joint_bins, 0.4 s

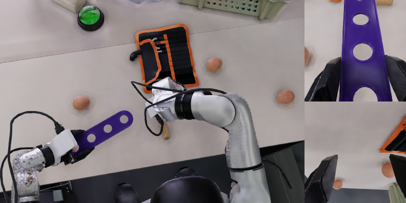R joints -113 -20 115 8 44 61 58, 304 -89 69, 8 -40 -92, 98 19 0, 66. L joints 9 74 10 -6 -41 6 -68, 232 206 82, 30 -76 -57, -93 -37 0, 52. Camera 68 50 933, 28 -5 -96, -17 -99 0

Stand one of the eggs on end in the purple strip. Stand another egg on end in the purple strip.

135 109 148 152 102 80 134 207 76 117 80 104 136 161 151 140
